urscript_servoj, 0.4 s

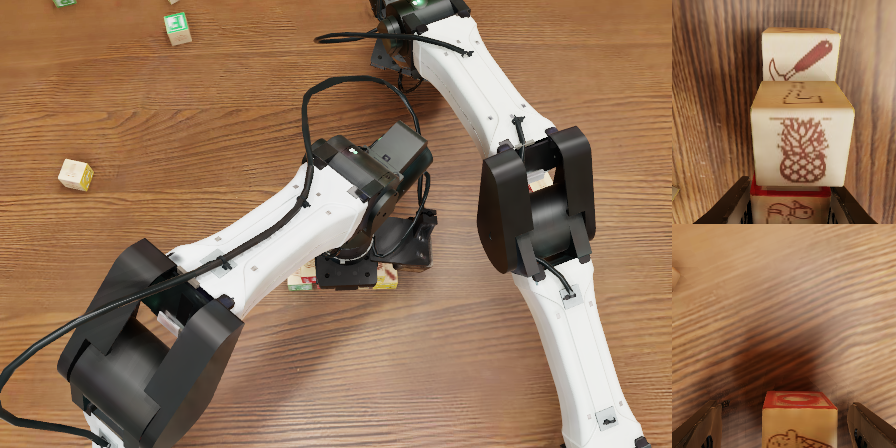R joints 19 155 140 -55 18 38, 577 -101 20, 42 -17 -89, -37 -93 1, 62. L joints -42 114 81 -59 -1 47, 269 13 54, -1 2 -100, -100 -1 1, 29. Camera 28 30 890, 33 -1 -94, -3 -100 0
servoj([0.3374, 2.7023, 2.4387, -0.9662, 0.3138, 0.6713]) # right
rq_move(94) # right
servoj([-0.7251, 1.9830, 1.4214, -1.0345, -0.0170, 0.8246]) # left
rq_move(179) # left

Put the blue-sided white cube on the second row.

servoj([0.3385, 2.7144, 2.4668, -0.9838, 0.3144, 0.6723]) # right
rq_move(208) # right
rq_move(52) # left
